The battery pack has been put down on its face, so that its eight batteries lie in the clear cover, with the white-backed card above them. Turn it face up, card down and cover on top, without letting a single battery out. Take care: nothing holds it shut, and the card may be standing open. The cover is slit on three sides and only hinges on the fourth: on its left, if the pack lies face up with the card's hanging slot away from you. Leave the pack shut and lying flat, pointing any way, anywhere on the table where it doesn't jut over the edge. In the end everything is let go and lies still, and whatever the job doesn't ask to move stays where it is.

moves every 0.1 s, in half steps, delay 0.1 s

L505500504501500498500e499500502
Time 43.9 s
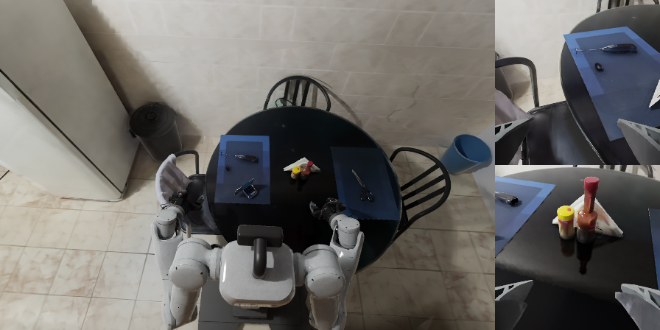C559 R591791374484561578598499521079e576774254 L440789384526558577595500468079e441774261

L521502512501504492500e495502509
L544504524502506482500e489506519
L562504535500508475500e486508529
L578508538498512470500e480510538
L588510540497512467500e478510543
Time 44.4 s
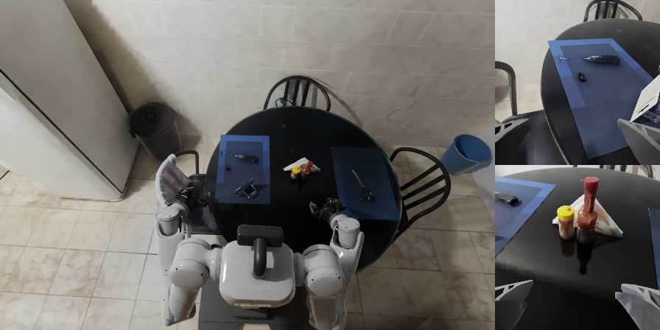C559 R591791374484561578598499521079e576774254 L453789391541552575591483463079e438775266

L595516538493512466500e478508545
L597520532487514464500e476506549
L592524526483512464500e476504551
L586530520481510470500e476502549
L578536513477510475500e477500547
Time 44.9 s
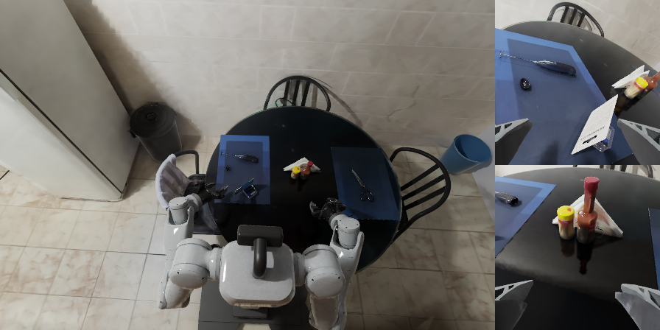C559 R591791374484561578598499521079e576774254 L475793398561543566578453459079e433777276

L568538507476510479500e478498545
L554536502478508484500e482496538
L541534498481506489500e485496531
L529528497484504492500e488496523
L515518499491502497500e493498514
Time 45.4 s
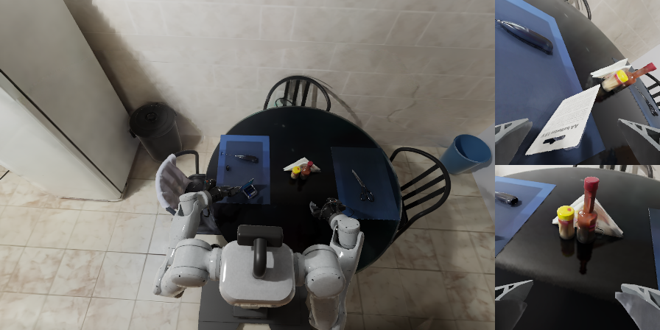C559 R591791374484561578598499521079e576774254 L489801398573543553565433465079e428776285

L506508500e498500506
hold
hold
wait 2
L513506498495498496500
L527510495489498494500
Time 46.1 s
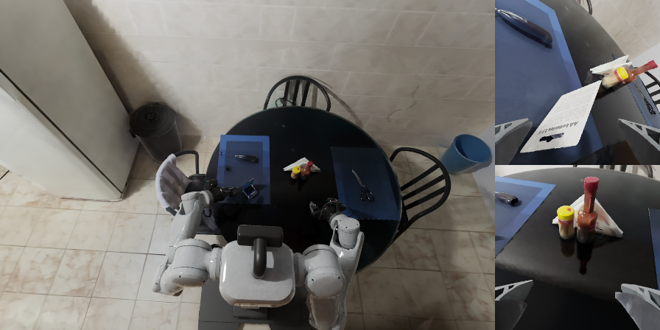C559 R591791374484561578598499521079e576774254 L491803398573544552564431467079e428776287

L540516484481496489500e512506502
L543520479478494486500e509504499
L527532471474496484500
L513534469471494481500
L484528479470492483500
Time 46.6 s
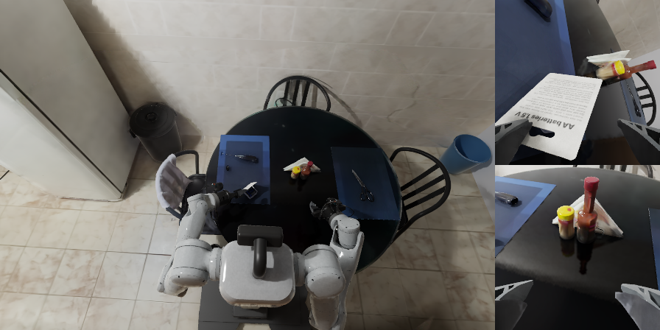C559 R591791374484561578598499521079e576774254 L499808394577544546556419484079e432778287

L466516488470492483500e474490501
L456512504473490486500e456482516
L455520507474494491500
L470522519477496488500
L472526530481494489500e473488541
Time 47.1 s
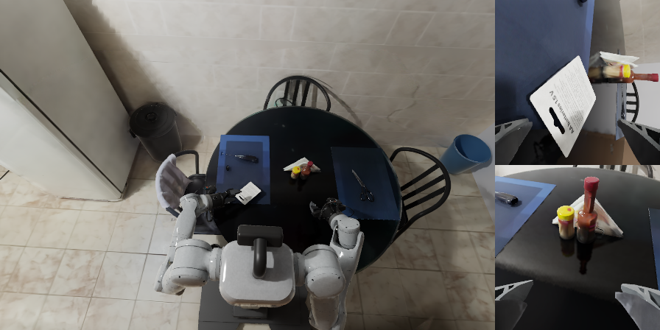C559 R591791374484561578598499521079e576774254 L491813392581544538543410512079e428777289

L484516520489496494500e462480529
L499516515496500501500
L515512518496500499500
L512506515e481488523
L513502511e469482521
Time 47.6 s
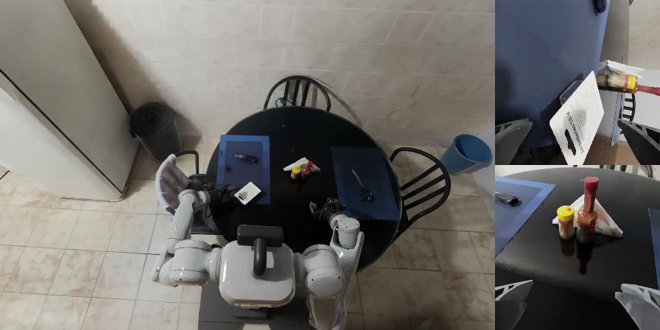C559 R591791374484561578598499521079e576774254 L491816397582543538539410518079e425775296

L513506505
L517502506
L512502508e483486517
L509500505e474480518
L506504500
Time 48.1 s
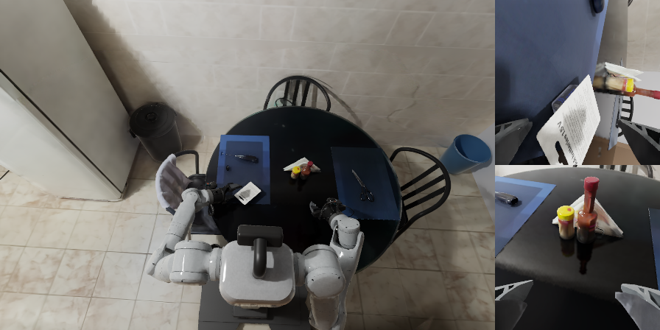C559 R591791374484561578598499521079e576774254 L494816399582543538539410518079e421772300

L509502503
L510500508
L511500506e488488517
L507502505e485486514
L503504499
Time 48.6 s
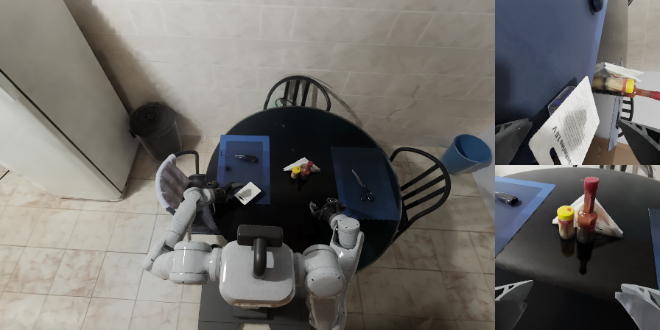C559 R591791374484561578598499521079e576774254 L496817400582543538539410518079e419770302

hold
hold
hold
L501498496
L505498493
L505500493
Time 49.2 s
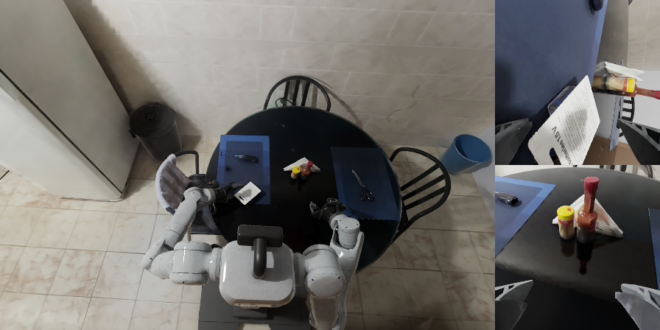C559 R591791374484561578598499521079e576774254 L496817400582543538539410518079e418769303

L503502492
L503502491e485488501
L503502491e482486502
L504500495
L503498499
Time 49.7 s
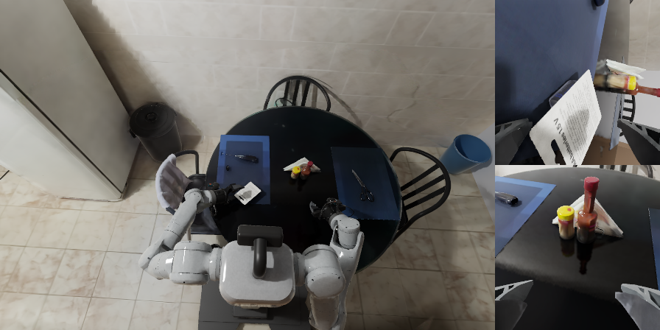C559 R591791374484561578598499521079e576774254 L497817398582544538540410518079e416768303

hold
hold
hold
L502498501500500500460
L502496501500500500460
L504494501500500500460
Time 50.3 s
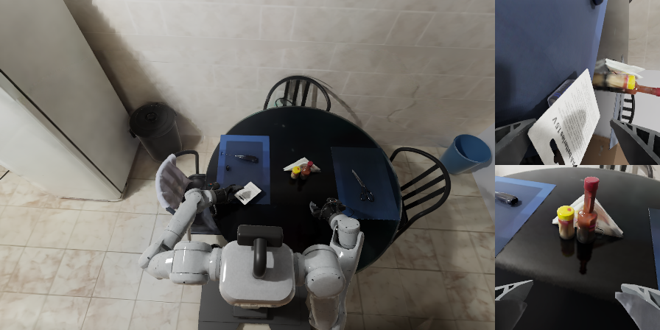C559 R591791374484561578598499521079e576774254 L497817398582543537540410518055e415767303

L505490504500500500460
L505486504500500500467
L507484505500500500484e491490507
L503490503e489490507
L502494501
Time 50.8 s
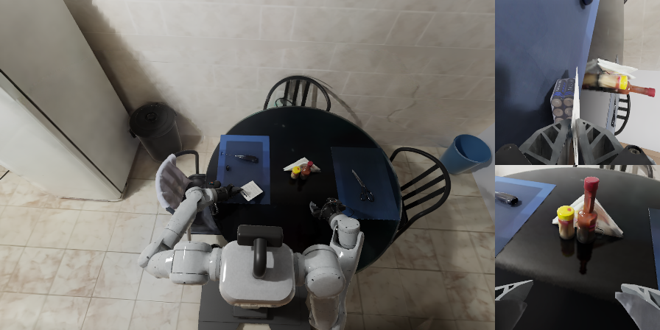C559 R591791374484561578598499521079e576774254 L499813399582542538538409518002e415767304

L504492501
L504492501
L502494501
hold
hold
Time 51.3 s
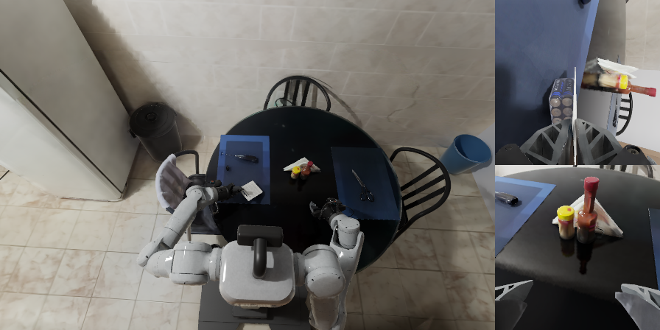C559 R591791374484561578598499521079e576774254 L500811399582544537540410519001e414766304

hold
L499500502506502502500
L499502502513504505500
L500500500523510508500
L501496498528516512500
L501496496529518513500
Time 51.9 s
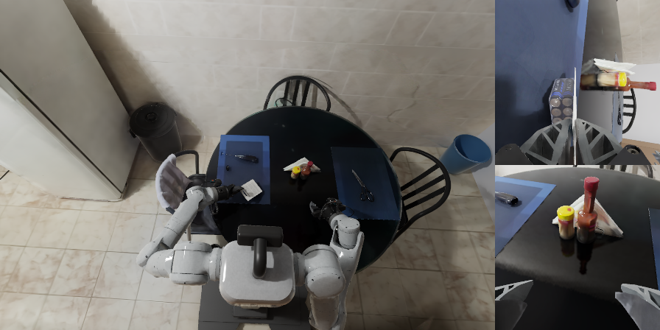C559 R591791374484561578598499521079e576774254 L499811400582543539545411505001e414765304

L501496496531516513500
L499498496531516513500
L499498496531516513500
L501498496531516515500
L502498494531518515500
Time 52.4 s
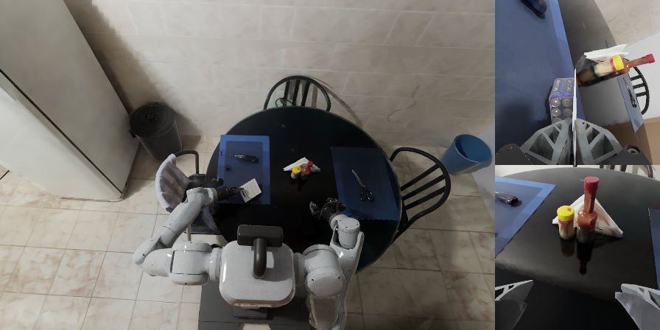C559 R591791374484561578598499521079e576774254 L499810399582542539554420472001e411763305

L501498496531518513500
L499496496531516513500
L499496496531516515500
L502496494531516515500
L504492495531516513500
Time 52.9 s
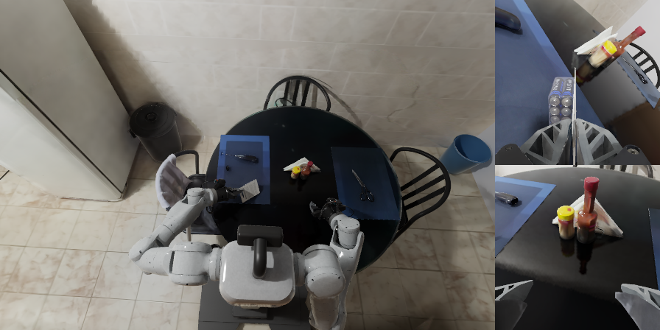C559 R591791374484561578598499521079e576774254 L499809398582542538557441443001e408759307

L503490492531518513500
L501490490531518513500
L500490487531516513500
L502492482531516513500
L503492480531518515500
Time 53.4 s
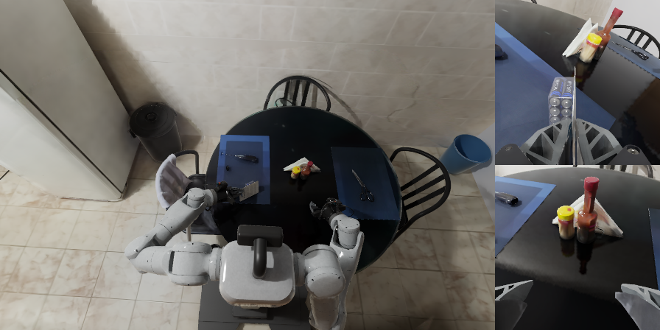C559 R591791374484561578598499521079e576774254 L499807396583541538552472419001e404755307

L502498475531518515500
L501498473531518513500
L500500470531516513500
L501502468531516515500
L501502466529516514500
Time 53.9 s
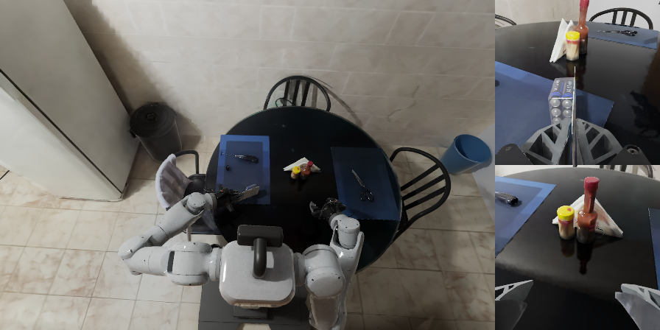C559 R591791374484561578598499521079e576774254 L499807390583542538541502409001e401751305

L501502466529516514500
L499504466531516515500
L500504464531518513500
L500504464529518513500
L499506466529516514500
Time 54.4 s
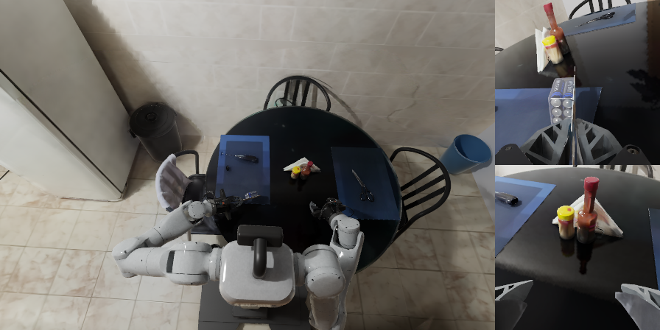C559 R591791374484561578598499521079e576774254 L499807381583542537522536410001e397746302

L502506465531516515500
L502508465531516513500
L500508464529516513500
L499508466529516514500
L501508466529516514500
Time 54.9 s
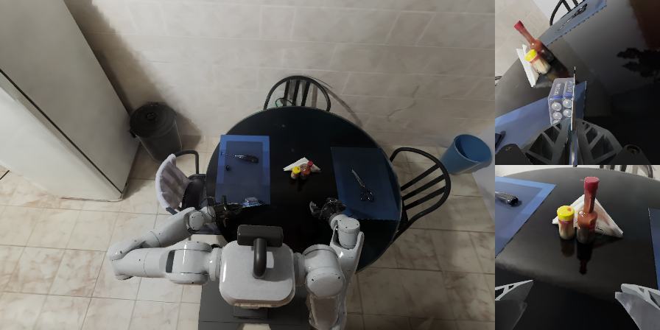C559 R591791374484561578598499521079e576774254 L498809374582543538505561421001e395742300

L501508468529516513500
L500510470529518513500
L501510473529516514500
L500510477531516515500
L502510477531516513500
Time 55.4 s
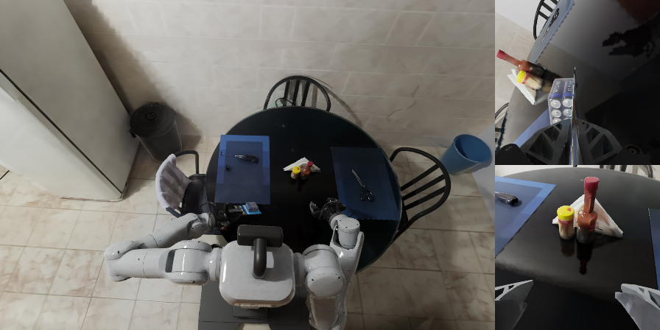C559 R591791374484561578598499521079e576774254 L498811368582543537484580443001e394740299

L500512481529516513500
L500512483529516514500
L497514490531516515500
L498514493529514513500
L501510496516508508500e503510491
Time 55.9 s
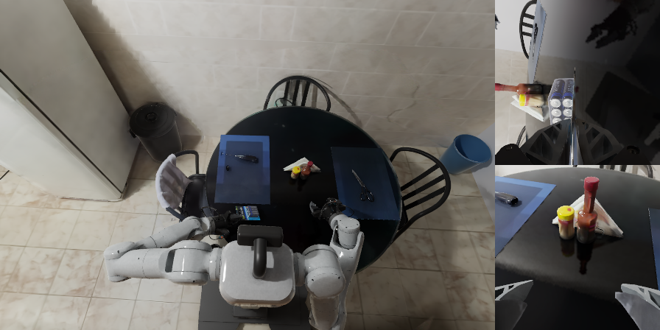C559 R591791374484561578598499521079e576774254 L498814364582544537465589472001e394740298

L503508497513508507500
L502508501519510507500
L501510503519508507500
L502510501515506505500
L502508501511506504500
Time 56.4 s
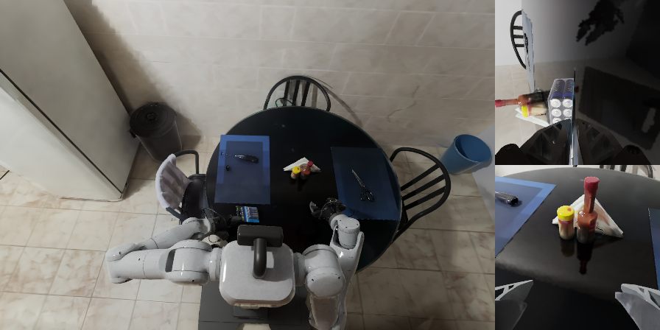C559 R591791374484561578598499521079e576774254 L498817363582544537456589489001e395742297

L501508503509504503500
L501504503
hold
hold
hold
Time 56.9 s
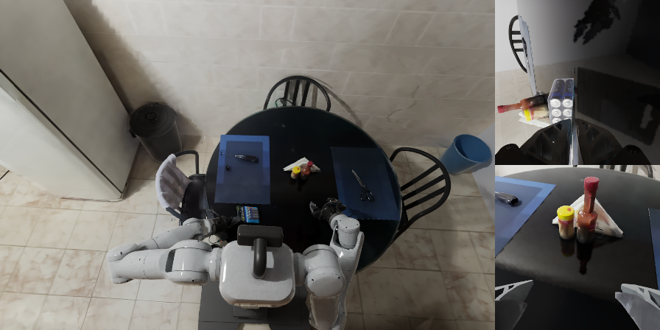C559 R591791374484561578598499521079e576774254 L498818363582544537455589495001e395742297

L500506500494498504530
L500510500488496511530
L501508498481494517520
L499510497478492520500
L494508498481492519500
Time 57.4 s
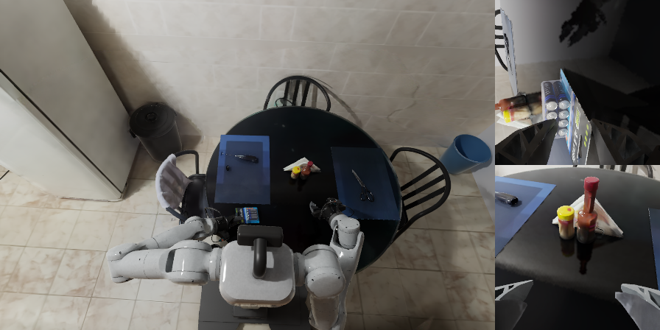C559 R591791374484561578598499521079e576774254 L497821363575556535446583483029e395742298

L488508498481494517500
L480504495490496509500
L475498493497498503500
L467500486
L467498484
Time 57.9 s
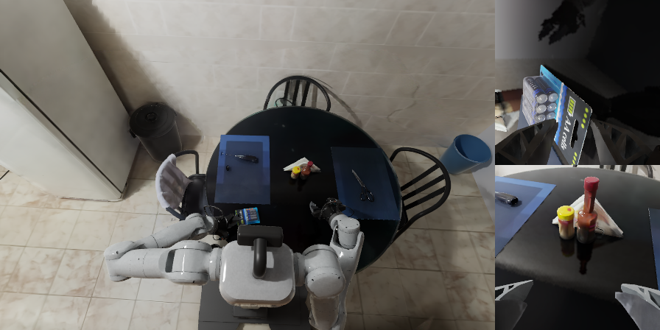C559 R591791374484561578598499521079e576774254 L492823361568567531439574472030e394738298

L468484482
L468468482
L475442487
L481426489
L490432492
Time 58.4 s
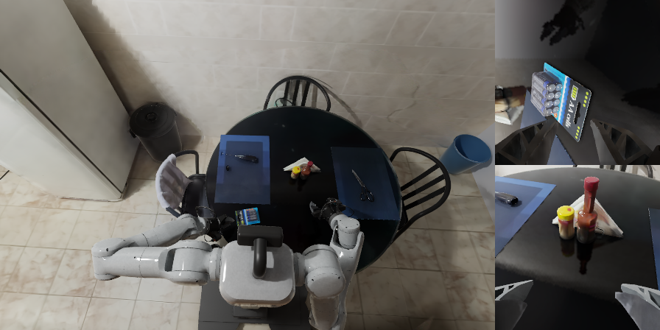C559 R591791374484561578598499521079e576774254 L484814358567567531439574471030e390725298

L493448495
L498470499
L501488503
hold
hold
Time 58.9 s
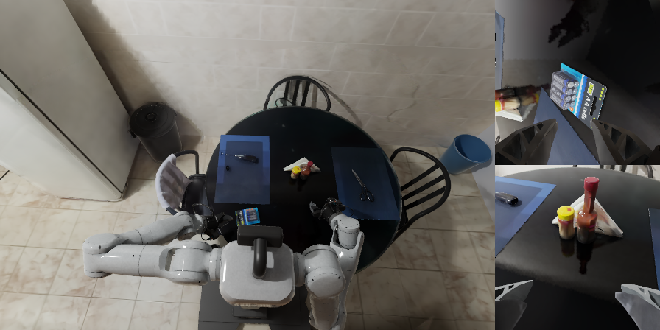C559 R591791374484561578598499521079e576774254 L483806357567567530439574472030e388714298

hold
hold
hold
hold
hold
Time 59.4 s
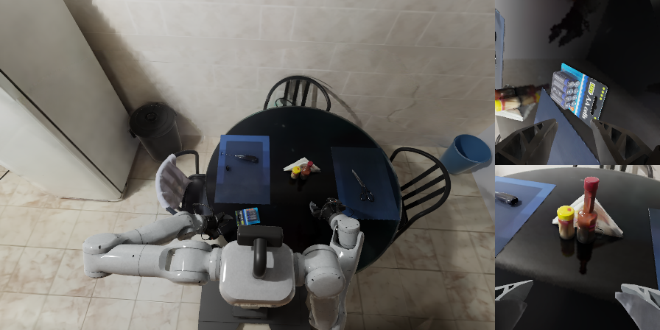C559 R591791374484561578598499521079e576774254 L483806357568567531439574472030e388714298

hold
hold
hold
hold
hold
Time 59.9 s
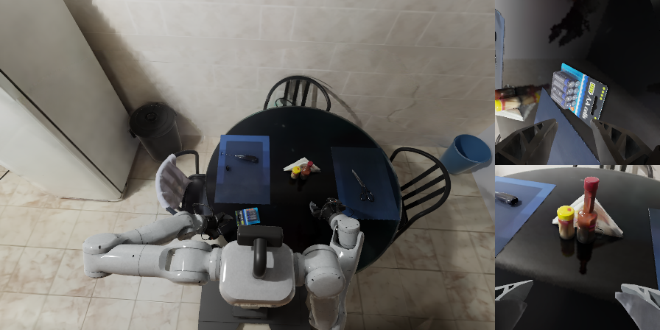C559 R591791374484561578598499521079e576774254 L483806357568567531439574472030e388714298

done
